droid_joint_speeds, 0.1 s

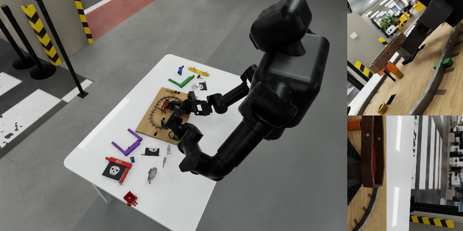R joints -18 -12 56 -52 -33 -23 -28, 541 -54 40, 96 16 -25, 16 -99 0, 22. L joints -25 41 -69 -86 -91 16 -3, 501 48 97, 77 -54 -34, 20 71 -68, 99. Camera 49 745 1082, 31 -55 -78, -87 -50 0

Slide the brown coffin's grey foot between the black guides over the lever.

[-0.01, -0.03, 0.02, -0.01, -0.01, 0.00, 0.05, 0.63, 0.00, 0.00, 0.00, 0.00, 0.00, 0.00, 0.00, 0.00]
